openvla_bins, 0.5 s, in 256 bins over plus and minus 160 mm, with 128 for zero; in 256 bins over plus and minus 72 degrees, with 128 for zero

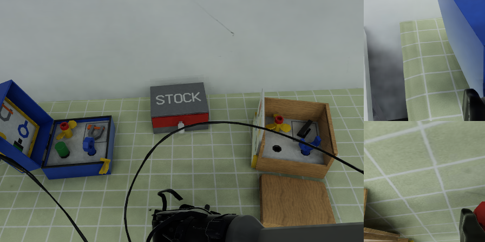R 37 184 550, 19 22 96, -95 -19 23, 22. L -376 71 576, 13 -31 94, 99 7 -11, 15. Camera 581, -4 -67 -74

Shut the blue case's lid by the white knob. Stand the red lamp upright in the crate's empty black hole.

128 128 128 128 128 128 43 128 128 128 128 128 128 26
